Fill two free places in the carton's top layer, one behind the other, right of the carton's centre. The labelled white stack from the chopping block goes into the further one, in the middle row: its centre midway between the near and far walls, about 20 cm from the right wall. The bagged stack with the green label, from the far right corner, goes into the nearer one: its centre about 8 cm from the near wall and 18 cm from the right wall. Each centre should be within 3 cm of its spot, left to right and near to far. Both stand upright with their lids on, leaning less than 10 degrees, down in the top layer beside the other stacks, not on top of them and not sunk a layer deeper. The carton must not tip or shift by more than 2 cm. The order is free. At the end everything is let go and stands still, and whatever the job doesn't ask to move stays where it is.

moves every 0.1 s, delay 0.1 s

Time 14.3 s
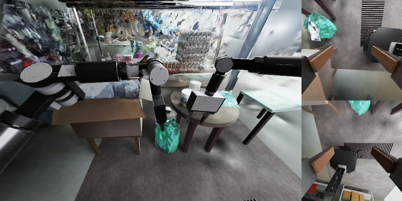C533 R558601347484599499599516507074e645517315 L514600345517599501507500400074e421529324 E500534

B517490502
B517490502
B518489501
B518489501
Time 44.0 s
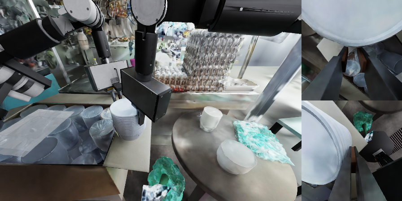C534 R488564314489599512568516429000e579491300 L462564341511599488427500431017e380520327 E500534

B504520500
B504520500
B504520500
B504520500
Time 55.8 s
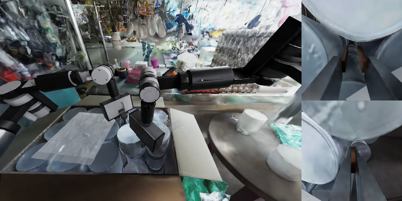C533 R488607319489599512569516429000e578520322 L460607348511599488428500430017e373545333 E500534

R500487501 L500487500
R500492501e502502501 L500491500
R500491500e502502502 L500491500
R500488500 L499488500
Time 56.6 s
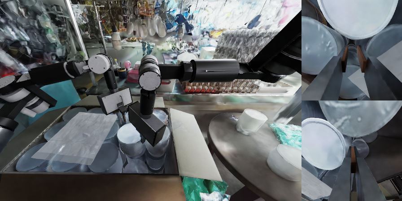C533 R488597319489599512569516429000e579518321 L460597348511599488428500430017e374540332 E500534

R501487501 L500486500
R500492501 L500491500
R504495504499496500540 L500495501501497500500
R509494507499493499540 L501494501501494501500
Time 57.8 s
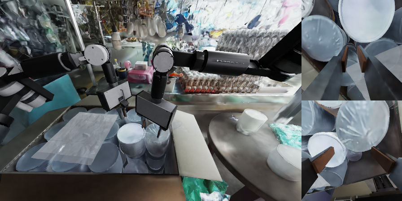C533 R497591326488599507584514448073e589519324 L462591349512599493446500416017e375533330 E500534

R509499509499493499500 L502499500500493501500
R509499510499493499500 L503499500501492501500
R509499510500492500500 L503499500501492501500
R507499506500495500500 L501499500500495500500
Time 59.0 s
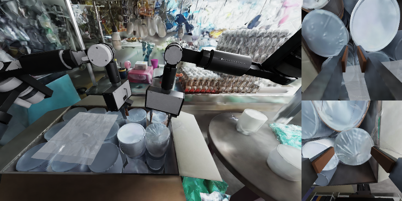C533 R508589338490599502597510477073e597523328 L466589348511599497476500403017e379528329 E500534

R508499511500493499500 L504499499500492501500
R506500507500495500500 L502499499501495501500
R505500507500495500500 L503499500501495501500
R507499511500493499500 L504499500500493501500
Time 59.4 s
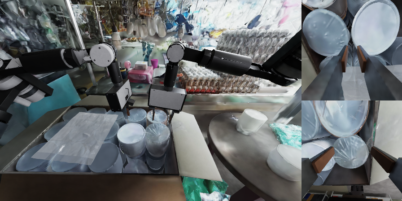C533 R510589342491600501599509487073e599524329 L468589348509600499487500401017e381526328 E500534

R507499512500492499500 L504499500500492501500
R507499511500492499500 L505499499500492501500
R505499507500495500500 L503499499500495500500
R505499508500495500500 L504499500500495500500
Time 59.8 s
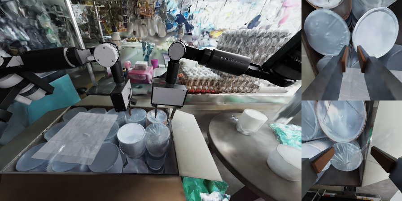C533 R513589346491600500600509497073e600525329 L470588348509600500497500400017e384524327 E500534

R507499512500493499500 L505499500500493501500
R507499512500492499500 L505499500500492501500
R506499512500492499500 L505499500500492501500
R504500508500495499500 L504499499500495501500
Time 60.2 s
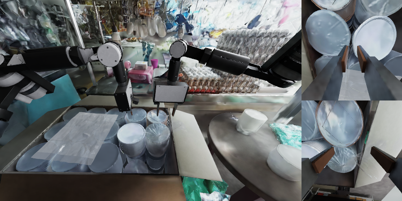C533 R516588351493600499599507510073e600526329 L472588348508600501509500400017e386522327 E500534

R504500508500495500500 L504499499500495501500
R506499511500493499500 L506499500500493501500
R506499512500492499500 L506499500500493501500
R505499512500492499500 L506499500500492501500
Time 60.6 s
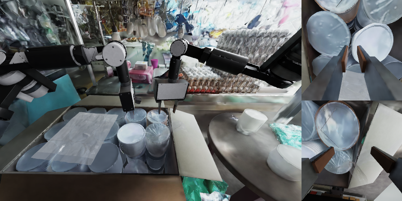C533 R518588355494600499598506518073e600527330 L474588347507600501518500402017e389521326 E500534

R504499508500496499500 L504499500500495501500
R503500508500495500500 L504499500500495501500
R505500511500492500500 L507499500500492501500
R505499512501492499500 L508499500500492501500
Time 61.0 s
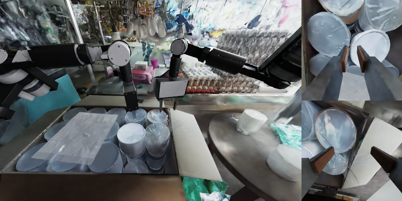C533 R520587360495600498595505529073e599528330 L477587347505600501529500404017e393519325 E500534

R505499513501492499500 L507499500500492501500
R503499507500496499500 L504499500500496500500
R502500507500495499500 L504499500500496500500
R504499512500492500500 L507499500500492501500
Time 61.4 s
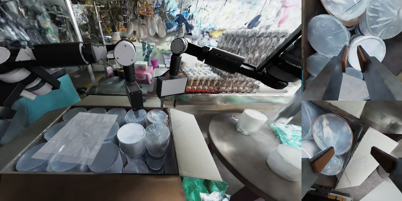C533 R522587364497600498592504539073e597528330 L480587347504600502538500408017e397518324 E500534

R504499512500492500500 L508499500500492501500
R503499511501493499500 L507499500500493501500
R502500507500496499500 L504499500500495501500
R502500507500496499500 L504499500500496501500
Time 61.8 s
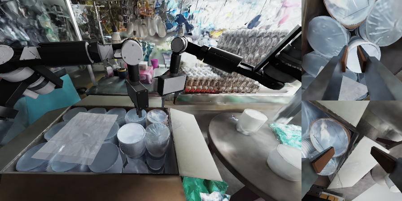C533 R523586369497600498588503548073e595528330 L483586347503600502548500412017e401517322 E500534

R502499509501494499500 L506499500499495501500
R502499508500494500500 L506499500499494500500
R502500508500495500500 L505499501500495500500
R502500507500495499500 L504499501500496501500
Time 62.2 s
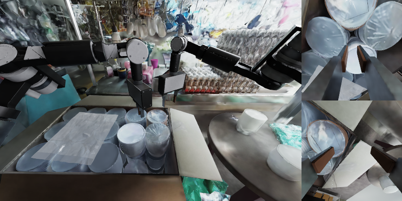C533 R524586372498600499584502555073e594528330 L485586347503600501554500416017e404517322 E500534

R502500506500496499500 L504500500500496501500
R501500505501497500500 L504500500500496500500
R501499505501497500500 L503499500500497500500
R501499505500497500500 L503499501500497501500
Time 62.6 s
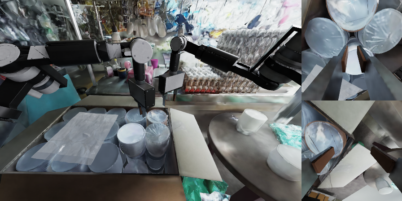C533 R524586375499600499580502560073e592528329 L487586348502600501560500420017e407516321 E500534

R501500504500497500500 L503500501500497501500
R501500504500497499500 L503500500500498500500
R501500503 L502500500500498500500
R500500503500498500500 L502500500500497500500
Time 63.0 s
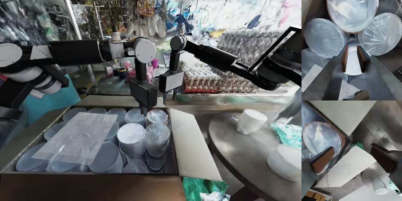C533 R524586377499600499578501563073e590528329 L488586348501600501563500422017e409516320 E500534

R501500503500497500500 L502499500
R501500502 L501499501500499501500
R501500502500498500500 L501500501500498501500
R500500503 L502500500
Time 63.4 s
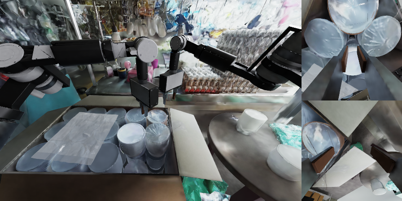C533 R525586378499600499575501566073e589528329 L489585348501600501565500424017e411516320 E500534

R500500503500499500500 L502500500500499500500
R501500502500498499500 L501500500500498500500
R501500502 L501500500
R500500502501499500500 L501499500500499500500
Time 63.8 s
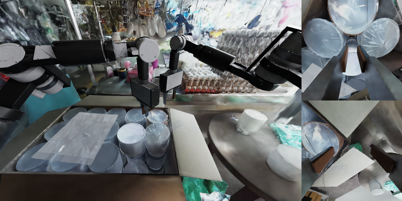C533 R525585379500600499574501567073e588528329 L490585348501600501567500426017e411516320 E500534

R501500502501498500500 L501499500500498500500
R501500503 L502500501
R501500503500498500500 L502500501500499501500
hold
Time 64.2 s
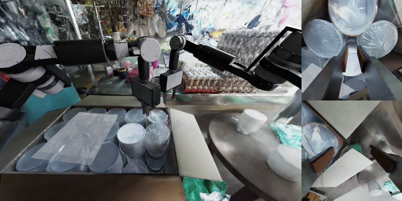C533 R525585380500600500572500569073e588528329 L491585348500600501569500427017e412516319 E500534

hold
hold
hold
hold
R501506501 L500506500500499500484
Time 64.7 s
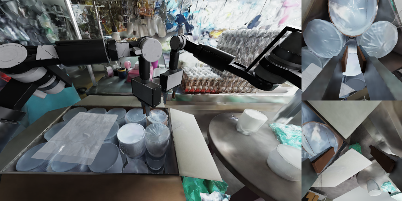C533 R525585380500600500572500569073e588529329 L491585348500600501569500427017e413516319 E500534

R502512502 L501512501500499500484
R502508501 L501508501
R501508500 L501508500
R501512500 L501513500
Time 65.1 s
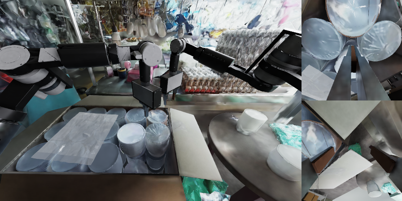C533 R525589381500600500572500570073e589530330 L491589348500600501569500428000e413517320 E500534

R501508500 L500509500
R501508501 L500508500
R501512501 L500512501
R500508500 L500508501
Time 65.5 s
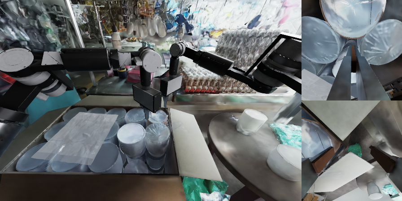C533 R526594381500600500572500570073e591533331 L492594348500600501569501428000e413519321 E500534

R500508500 L500508500
R500512500 L500512500
R501508500 L500508500
R501507500 L500507500
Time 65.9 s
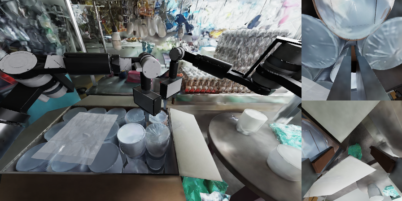C533 R526597381500600500572500570073e592535332 L492597348500600501569500428000e413521322 E500534

R500510500 L500510500
R500509500 L500509500
R500508500 L500508500
R500508500 L500508500
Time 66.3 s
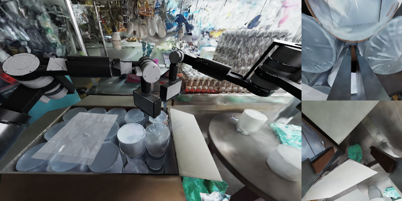C533 R526601381500600500572500570073e593536332 L492601348500600501569500428000e413522323 E500534

R501507500 L500507500
R501506500 L500506500
R500504500 L500504500
R500504500 L500504500
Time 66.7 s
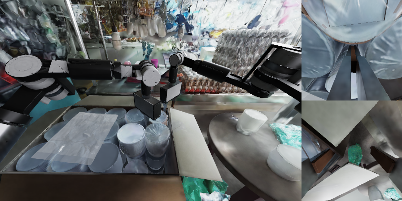C533 R526604381500600500572500570073e594538333 L492603348500600501569500428000e413523323 E500534

R500504500 L500505500
R500504500 L499505500
R500504500 L499504500
R500504500 L500504500
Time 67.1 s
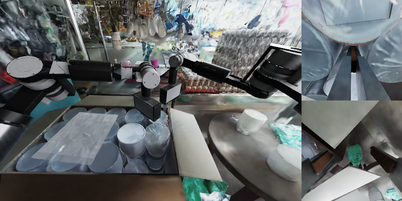C533 R526605381500600500572500570073e594539333 L492605348500600501569500428000e412524324 E500534

R500504500 L500504500
R500503500 L500503500e499506503
R500502500 L500502500e499506503
R500501499 L501502500
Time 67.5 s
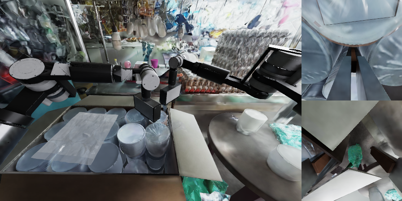C533 R526607381500600500572500570073e594539333 L492606348500600501569501428000e412526324 E500534

R499501498 L501501501
R498500499 L501500502
R498500499 L502500502
R498500498 L502500501
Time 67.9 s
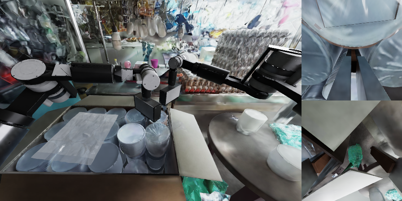C533 R525607380500600500572500569073e594540333 L492606349500600501569500428000e413526325 E500534

R498500498
R498500498e499505501 L501501501
R498500498e499505501 L502501501
R498500499 L501500501
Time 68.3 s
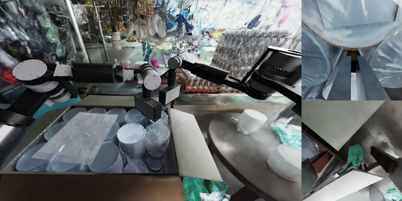C533 R525607380500600500572500569073e594540334 L493606349500600501569501428000e413527325 E500534

R498500498 L501500502
R498500498
hold
hold
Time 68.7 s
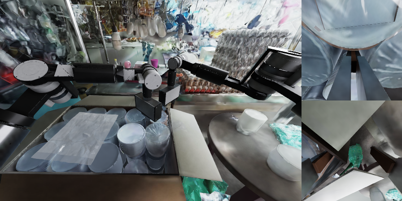C533 R525607380500600500572500569072e594540334 L493606350500600501569501428000e414526324 E500534

hold
R499500500
hold
R499494499 L501494500
R499488499 L500488500
R499486499 L500487500
R499486499 L501487500
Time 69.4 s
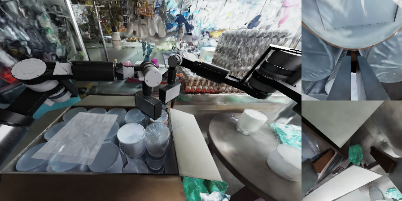C533 R525603380500600500572500569072e593539333 L493603349500600501569501428000e414525324 E500534

R499490499 L501490501
R499490499 L501490501
R498487499 L500487500
R498486500 L500486500
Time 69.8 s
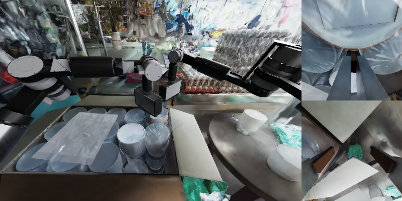C533 R525598379500600500572500569072e592536332 L493598349500600501569501428000e414523323 E500534

R499486500 L501486501
R499490499 L501491501
R498490499 L501491500
R498487499 L500487500
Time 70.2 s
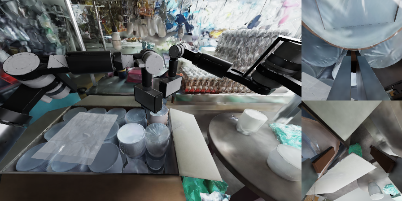C533 R525593380500600500572500569072e590533331 L493593349500600501569501428000e415521321 E500534

R499486499 L500486501
R499486499 L501486501
R498491499 L501491500
R498491499 L501491500
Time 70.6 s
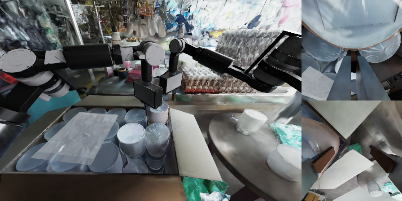C533 R525588379500600500572500569072e589530329 L493588349500600501569501428000e415519320 E500534

R499487499 L500487500
R499486499 L500486500
R499486499 L501486501
R498490499 L501491501
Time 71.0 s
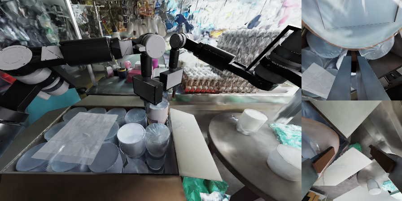C533 R525582379500600500572500569072e587528328 L492582349500600501569501428000e416517319 E500534

R498490500 L501491500
R499487499 L500487500
R499486499 L500486500
R498486499 L501486500
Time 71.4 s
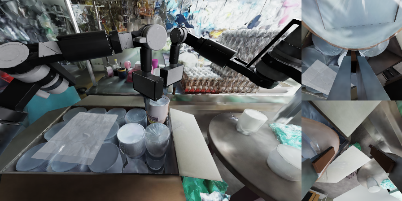C533 R525577379500600500572500569072e585525326 L492577349500600501569501428000e417515317 E500534

R498491499 L501491500
R499491500 L501491501
R499487499 L501487501
R498486499 L501486500
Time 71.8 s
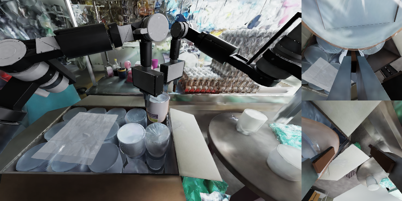C533 R525572379500600500572500569072e582522324 L492572349500600501569501428000e419513316 E500534

R498486499 L500487500
R498490499 L500491500
R499492495500502500500 L499492498500502499500
R500491491500504500500 L498490497500504500500
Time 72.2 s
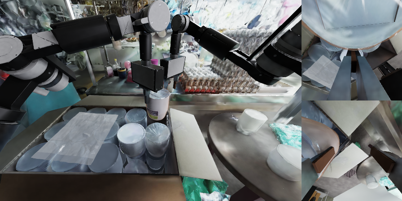C533 R524567378500600500574500568072e579520322 L492567349500600500568500427000e419512314 E500534

R500490491500504500500 L497490497500505500500
R500489490500504500500 L497490496500505499500
R499493493 L498493498
R499498492500503501500e508504504 L498498497500503500500e497494497
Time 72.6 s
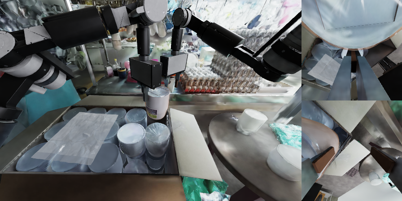C533 R525564375501600500577499564072e582518322 L491563347500600500564500423000e418510313 E500534

R499500487500506501500e514505506 L496500495500506500500e494493498
R499500486499506501500 L495499496500507500500
R500499486499506500500 L495499496500506500500
R500499486500506500500 L496500495501506500500
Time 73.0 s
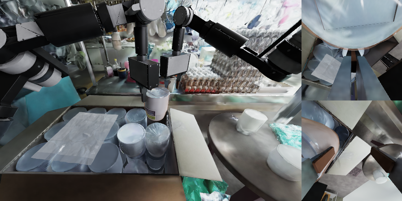C533 R525564369500600500583500555072e587519324 L488563345500600500556500417000e415508313 E500534

R500500490500504500500 L497500497501505500500
R499500490500504500500 L497500497500505499500
R499500487500506500500 L496500496500506499500
R499500486500506501500 L496500495500506500500
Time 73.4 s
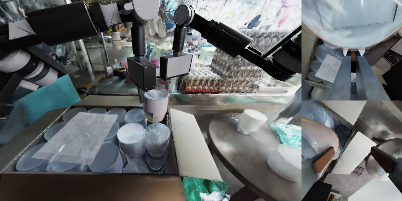C533 R525564364501600500588499548072e591518325 L487563343500600500549500413000e412507314 E500534

R499500486500506501500 L497500495500506500500
R499500486500506500500 L496500496500507500500
R499499489500504500500 L497500497500505500500
R499499488500504500500 L498500496500505499500
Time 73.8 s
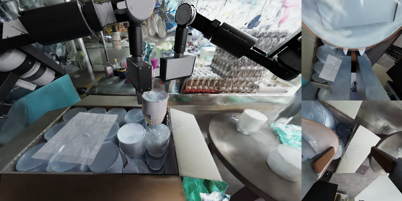C533 R525564359500600500591500541072e595518325 L485563341500600500541500409000e409507314 E500534

R498500486500506500500 L497500496500506499500
R498500486500506501500 L497500496500506500500
R499499486500506501500 L497500495500506500500e495496498
R499499486500506500500 L497500496500506500500e494495498
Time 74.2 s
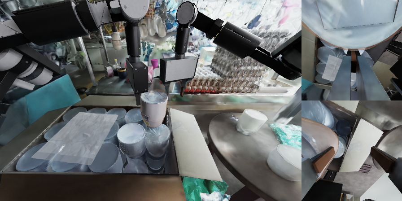C533 R525564353500600500595500532072e597518325 L483563339500600500533500406000e407507315 E500534

R498500488500505500500 L497500497500505500500
R498500488500505501500 L498500496500505500500
R498500487500505501500 L498500496500506499500
R497500487500505500500 L497500496500506499500
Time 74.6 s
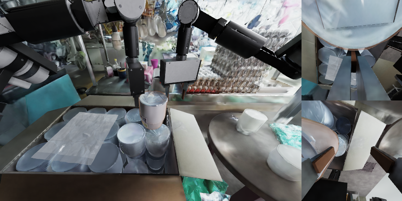C533 R525564347500600500597500523072e599517325 L482563337500600500523500403000e404506314 E500534

R497499486500506500500 L497500496500506500500
R498499486500506500500 L498500495500506500500
R498500488500505500500 L498500496500506500500
R497500488500505501500 L498501496500506500500
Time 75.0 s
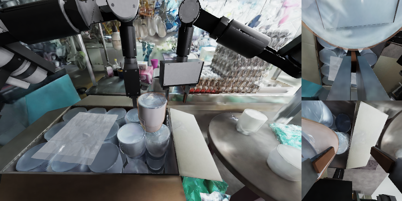C533 R524564341501600500599499514072e600516324 L480563335500600500514500401000e402506315 E500534

R497499487500506501500 L498501495500506499500
R497499486500506500500 L498500496500506499500
R497500486500505500500 L498500496500506500500
R497500486500505500500 L498500496500506500500
